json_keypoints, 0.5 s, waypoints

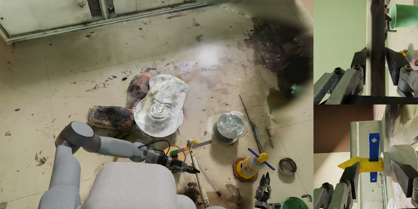R 265 -559 247, 96 -26 0, 0 0 -100, 47. L 256 -229 281, -27 -96 0, 0 0 -100, 26. Camera -7 -37 1476, 45 1 -89, 5 -100 2
{"right": {"points": [148.9, -527.4, 246.4, 264.5, -558.9, 280.4, 264.8, -559.1, 213.3]}, "left": {"points": [287.9, -112.9, 280.7, 255.9, -228.6, 258.2, 255.8, -228.4, 303.9]}}

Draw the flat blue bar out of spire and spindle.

{"right": {"points": [172.8, -536.4, 245.6, 288.3, -568.4, 271.4, 288.6, -568.4, 221.2]}, "left": {"points": [294.9, -78.4, 281.1, 263.2, -194.2, 271.4, 263.1, -194.1, 291.4]}}
